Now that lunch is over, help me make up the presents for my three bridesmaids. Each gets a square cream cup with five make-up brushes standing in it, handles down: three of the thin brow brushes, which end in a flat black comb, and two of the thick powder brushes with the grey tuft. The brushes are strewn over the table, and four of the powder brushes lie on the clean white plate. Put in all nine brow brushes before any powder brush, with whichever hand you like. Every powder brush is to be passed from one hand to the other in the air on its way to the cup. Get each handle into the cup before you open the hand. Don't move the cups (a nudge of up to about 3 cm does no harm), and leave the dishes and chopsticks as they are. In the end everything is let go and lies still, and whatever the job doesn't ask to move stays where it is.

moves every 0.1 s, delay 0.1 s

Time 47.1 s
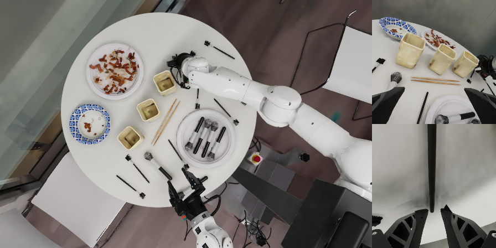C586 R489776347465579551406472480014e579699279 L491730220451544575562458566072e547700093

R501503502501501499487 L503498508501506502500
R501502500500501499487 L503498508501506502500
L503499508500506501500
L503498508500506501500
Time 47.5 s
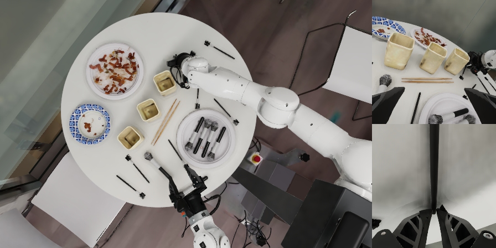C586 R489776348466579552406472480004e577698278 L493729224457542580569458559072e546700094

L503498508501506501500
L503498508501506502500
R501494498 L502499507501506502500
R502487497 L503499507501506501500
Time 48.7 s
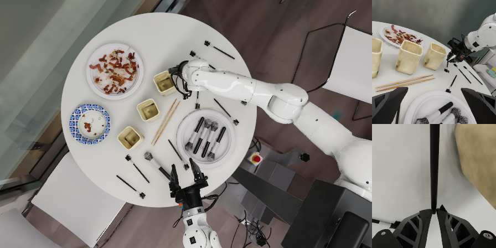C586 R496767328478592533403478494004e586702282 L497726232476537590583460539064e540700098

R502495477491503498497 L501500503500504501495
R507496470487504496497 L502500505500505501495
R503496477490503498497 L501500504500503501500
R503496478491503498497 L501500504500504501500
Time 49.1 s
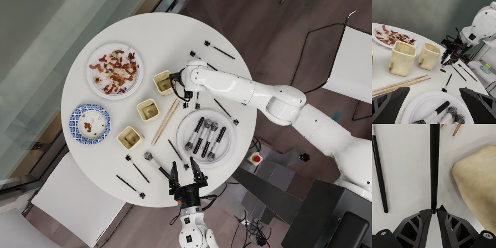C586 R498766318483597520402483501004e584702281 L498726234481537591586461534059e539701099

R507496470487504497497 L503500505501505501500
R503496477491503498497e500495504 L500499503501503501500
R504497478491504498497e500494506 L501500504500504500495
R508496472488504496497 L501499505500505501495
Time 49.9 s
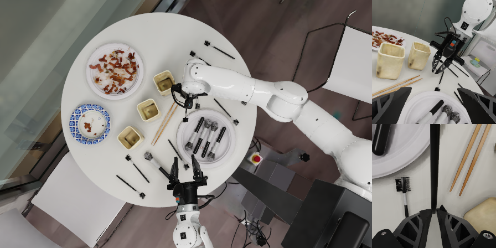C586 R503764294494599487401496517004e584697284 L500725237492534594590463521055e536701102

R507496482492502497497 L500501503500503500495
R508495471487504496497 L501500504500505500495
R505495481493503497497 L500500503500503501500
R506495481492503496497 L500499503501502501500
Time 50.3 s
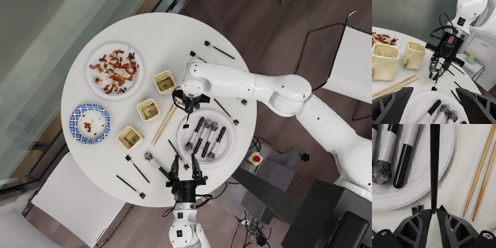C586 R506763285498597474402503521004e585693288 L500725239496534594592463517051e534702104

R508492472487504496497e502488508 L502500504501504501500
R506494482492503497497 L500500503
R506494486493502497497 L500500503500502500495
R505491481490503496497 L502501504500503500495
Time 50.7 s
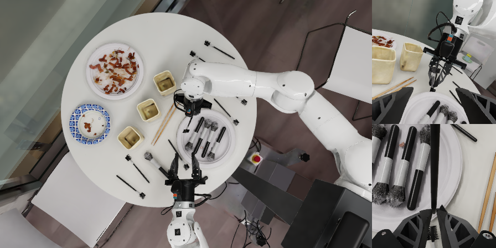C586 R509760275501591459404512524004e585690289 L501725240500533594592464512049e533702105

R505492484492503496497 L501500505
R503496493496502498497 L500500503
R502496494496501499497 L501501504500501500500
R502494492494502498497e499491504 L501502505500502501500
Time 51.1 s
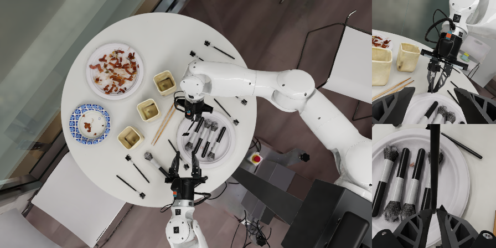C586 R510757269503586450405518525004e585688290 L501725241502533594593464510046e532703107

R503494494495502498497e499490504 L501501505
R503496498497501498497 L501500504
R502497497 L501500503
R500497497497501499497 L501500504500501500500
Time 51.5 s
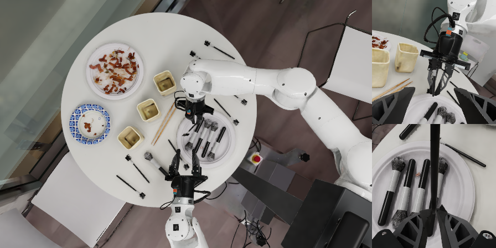C586 R511755267504583445406522526004e585686291 L502725243503533594593465509046e531704109

R500496496496501499497e498491503 L502501506500502500500
R501497497497502499497e498489503 L502501507
R502498501499501499497 L501501506500501500500
R502499501 L500500503
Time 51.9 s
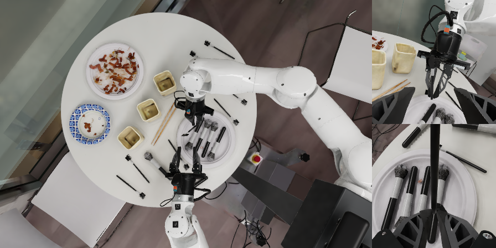C586 R511754266504580440407524527004e584684292 L502725246505533594593465507046e531705110

hold
hold
hold
L501503507
L501506514
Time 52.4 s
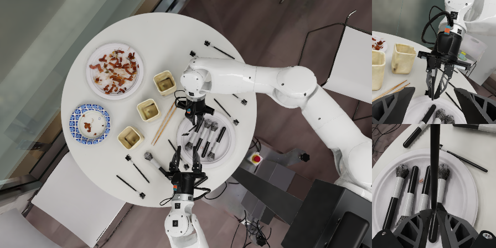C586 R511754266504580440407524527004e585684292 L502725247505533594593465507046e530706113

L502509523
L501511529499501501500
Re497489502 L502510526
Re497487502 L501508521
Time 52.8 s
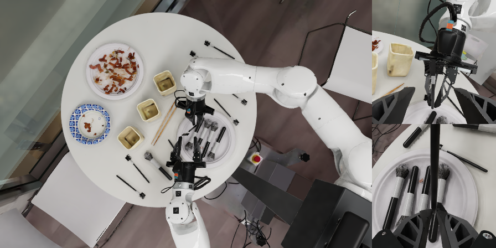C586 R511753265504579439407524526003e584683292 L503729257506533594594466506046e529710120

R502502504 L500506513500499500488
R500501500 L500504508500500500488
L499502504500500500460
L500500502500500500465
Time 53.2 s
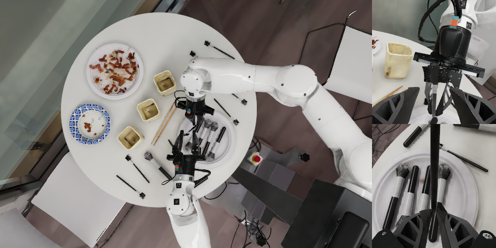C586 R511754266504580440407525526003e584680292 L503731261506533594594465506020e528711125

Re497488501 L500500500500500500480
Re496488501
hold
hold
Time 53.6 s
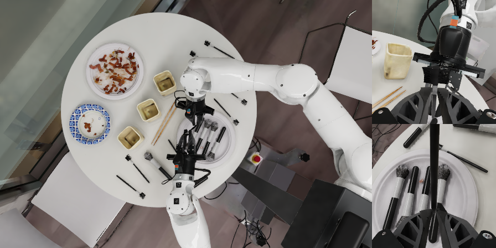C586 R511754266504580440407524526003e583678292 L503731261506533594594465506004e528712125

R500500500500500500539
R500500500500500500539
R499499500500500500528
R500500500500500500509
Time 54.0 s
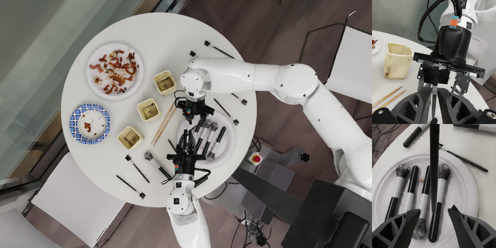C586 R511754266504580440407525526040e583678293 L503731261506533594594465506004e528712125

hold
Re498494500
R501496505e498491501
R502493511
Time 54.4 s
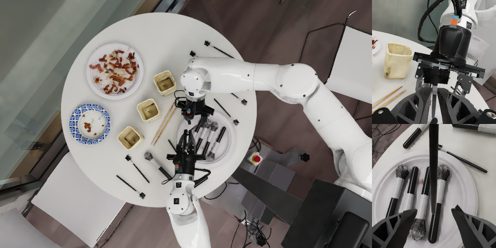C586 R512753266504580440407524526042e583676293 L503731261506533594594465506004e528712125

R502488519
R503485525
R507485529501499501500 L498496499499498500497
R512486529502496502500 L496492499497496500497
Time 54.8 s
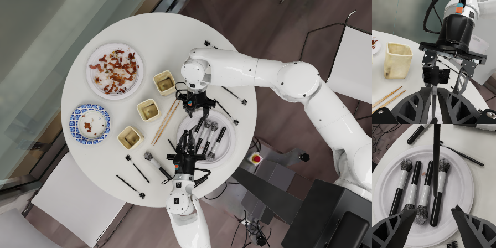C586 R514748275505580441406524524042e584673294 L503731261505535594594465508004e528711125

R519491526504491504500 L493487501496496500497
R525496522505488504500 L490486503496496501497
R528499516506486505500 L485483506496494501497
R528501514507485505500 L483484507495494500497
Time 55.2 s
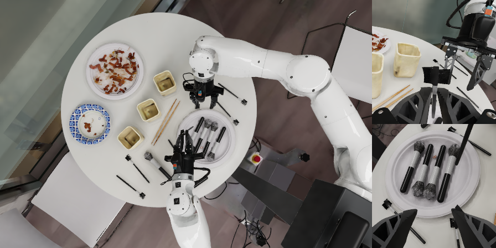C586 R523746285509585448402516510042e589668298 L498727261498542591593467518004e526711128

R527502511506484505500e521481510 L479483512494494501497
R526504508506484506500e520480509 L474485515494493501497
R528505509507484505494 L473486517495493501497e481487525
R528505507506484505494 L472489517494493501497e479482523
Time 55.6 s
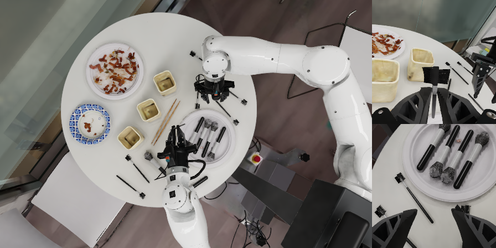C586 R534747291512591461401508488040e599662302 L489722266489550586590469530004e522710138

R524505505505484505494 L472490517493494501497
R523505504506485505500 L474490518494494500497
R522505503506485506495e521488504 L473490517494494500497
R522506502505484506500e521488503 L474489517494494500497e483474526
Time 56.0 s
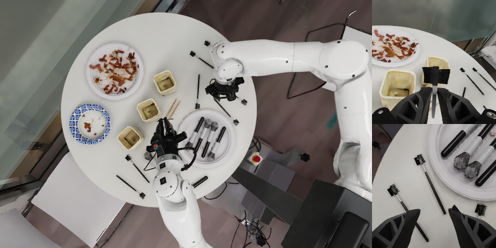C586 R543749294512596473406502465032e608660304 L478719273481558579587473540004e516703149

R522506503506484504495 L473488516494493501497e482470524
R521506501505484504500 L474490515493493502497
R518506500505484505500 L478491515493494500497
R518507500505484505500 L478490515493494500497e492471527
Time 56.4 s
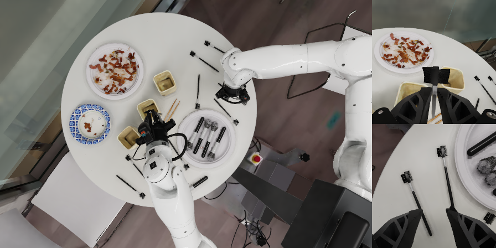C586 R551752297509599486417500444028e617658305 L467715279474565571583478551004e511693160

R516506498505484505500 L480489511494494501497e491470521
R516506498505485505500 L483490508494494501497
R515506497504486505500 L488493507496495500497
R514507497503488504500 L490493507497496500497e497478513
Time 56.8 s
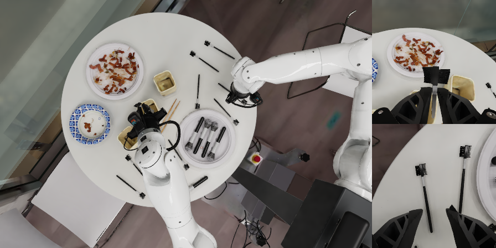C586 R556754298503600497432500426028e626659306 L460711283468571563579483559004e509684168

R512508497502492502500 L493496504497497500497e495478506
R511509496500496500500 L494497501497499502497
R510508496 L497499501
R509507497499499500500 L499499501
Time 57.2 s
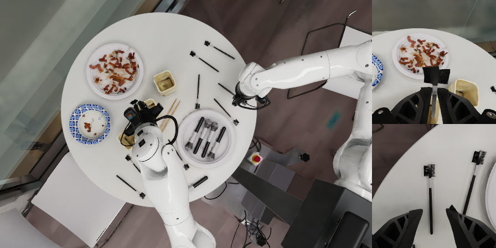C586 R559756299500600500438500421028e631660305 L458710284466572560577485562004e508678171

R508506497 L500499501500499500497e496487499
R508506496499498500500 L500499501e496484499
R507506496 L496498499498499501497
R507506496 L498499501
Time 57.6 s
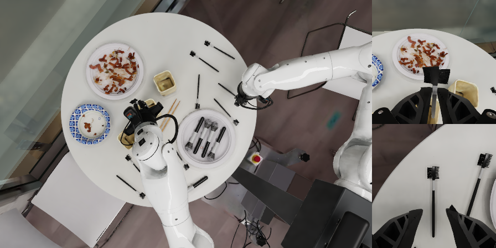C586 R561758299499600501440500420028e634661305 L458710284465573559576486563004e507675171

R505504496
R504503496 Le498492498
R503502496 Le498492498
R503502496
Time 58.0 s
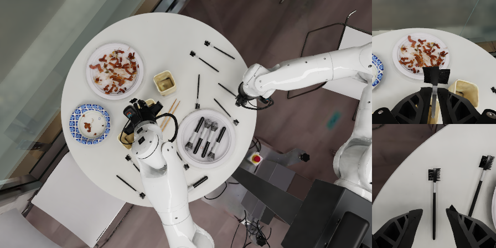C586 R562758299499600501440500420028e634661305 L458709285465573559576486563004e507674171

R503502496
R503502496
R502501497
hold
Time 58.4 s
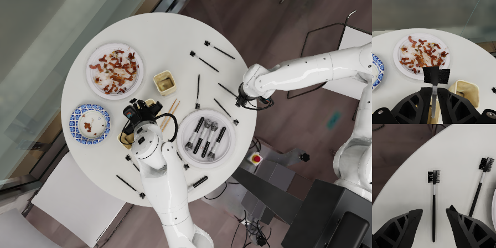C586 R562759299500600500440500420028e634661305 L458709285465573559576485563004e507673171

hold
hold
hold
R500508500 L500509499
R500515500 L500518499
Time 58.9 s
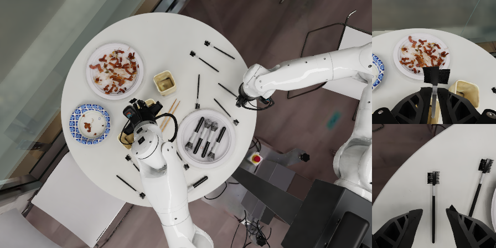C586 R562760298499600500440499420028e633662305 L457710285465573559576485563004e507674171

R502522501 L501530499
R502526501 L502536500
R502522501 L501532499e501505499
R502517501500500499494 L501532499e501504499
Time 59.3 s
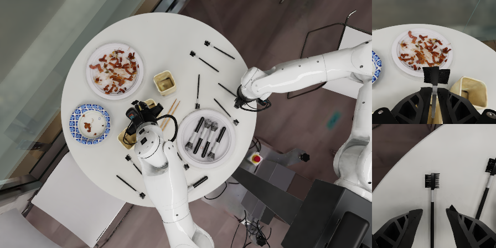C586 R562769298499600500440499420028e631663305 L458722285466573559576484563004e507677170

R500516501501500500494 L499533499
R501514501 L500532498
R502511501500500499494 L502534499
R501510502500500499495 L502535500
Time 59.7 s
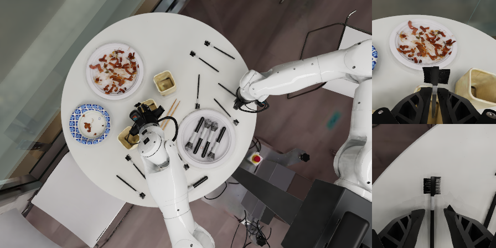C586 R562774298500600500440499420020e628665306 L457734285465572560576485563004e508680171

R500508502 L502530499
R500506502 L502524499
R500505502 L501521501
R501504501500500500482 L502519500
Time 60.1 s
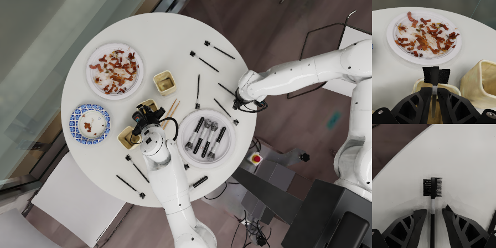C586 R562776298500600500440500420018e627665306 L457744284465573559576485563004e510684172

R501502501500500500482 L501513500
R500501502501500500495 L501506500500500500527
R500501502 L502503500500500500527
L502501500500500500518
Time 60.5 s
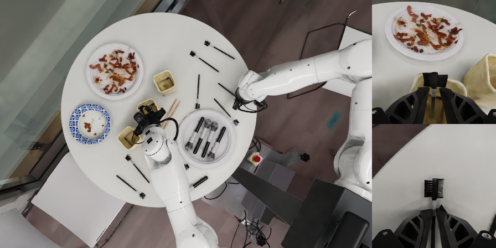C586 R562777298500600500441500420002e627665306 L457747284465573559576485563027e511685173

hold
R499493501 L504500497
R498487501 L507499493
R491479500498503501498 L508498490
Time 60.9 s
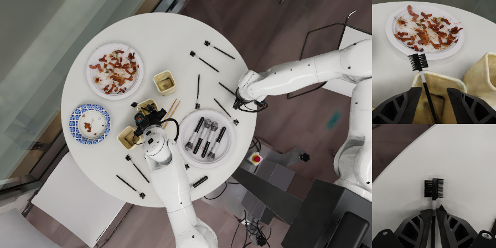C586 R563775298501600500440501420002e627665306 L458747283465573559576486564029e510686170

R486475501496505502498 L509498488
R482475504494508504498e505499500 L510497485
R481477505492511504498e504500500 L510497482
R480479505490514504498 L508498480499501499500
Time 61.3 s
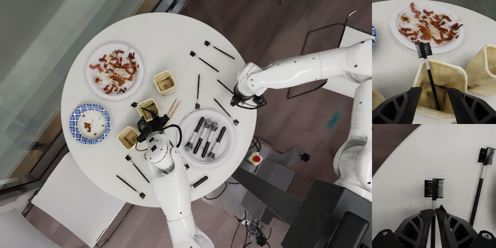C586 R557766298497600491432491427002e628663306 L461746276465573559576486564029e508686162

R479479505490515504498 L506499480498501499500
R478479506490515504498 L504499480497501499500
R478480505490515505498 L504499479497501499500
R478480506490515505498 L501499480497500499500
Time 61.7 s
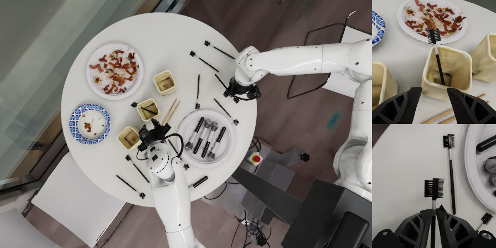C586 R549758299488596476419477447002e628663306 L462746267466576556576487564029e507686154

R477480506489515504498 L499501480496500498500
R477481507489515504498 L498501481496500498500
R477482506490515505498 L496500482497500499500
R477482506490515505498 L496500483497501499500
